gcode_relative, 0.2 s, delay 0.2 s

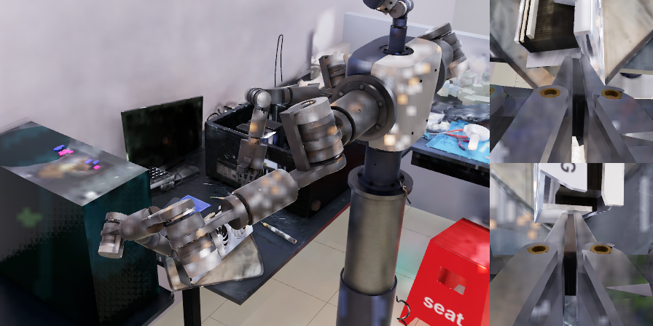R 433 88 118, -2 36 -93, 100 7 0, 0. L 404 448 114, 6 -65 -75, -100 -8 0, 0. Camera -625 1514 1222, 52 -71 -48, -81 -59 0

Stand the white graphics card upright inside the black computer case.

T1 G91 G1 X-3.1 Y0.1 Z1.6 A0.1 B-0.1 C0.4 S68.3
T2 G91 G1 X0.0 Y-1.0 Z1.0 A-0.1 B-0.2 C-0.3 S67.5
